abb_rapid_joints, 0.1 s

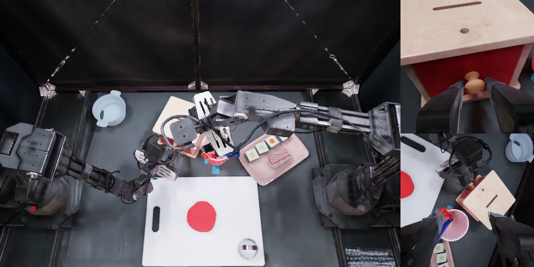R joints -10 3 -6 -7 67 -33, 102 -8 273, 17 40 -90, 87 37 32, 59. L joints -4 23 44 108 60 -156, 156 80 56, 80 -50 -35, -53 -85 -1, 23. Camera -230 -25 937, 45 2 -89, 0 -100 -2
T_ROB_R: MoveAbsJ [-9.7,3.4,-6.2,-7.1,67.0,-33.2], vmax, fine, tool0;
T_ROB_R: g_MoveTo 58.8;
T_ROB_L: MoveAbsJ [-3.6,23.3,44.3,108.0,60.4,-156.3], vmax, fine, tool0;
T_ROB_L: g_MoveTo 23.0;

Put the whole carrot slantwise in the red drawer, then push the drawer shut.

T_ROB_R: MoveAbsJ [-9.8,3.4,-6.1,-7.2,66.9,-33.0], vmax, fine, tool0;
T_ROB_R: g_MoveTo 59.5;
T_ROB_L: MoveAbsJ [-3.4,23.5,44.2,107.9,60.4,-156.4], vmax, fine, tool0;
T_ROB_L: g_MoveTo 0.0;
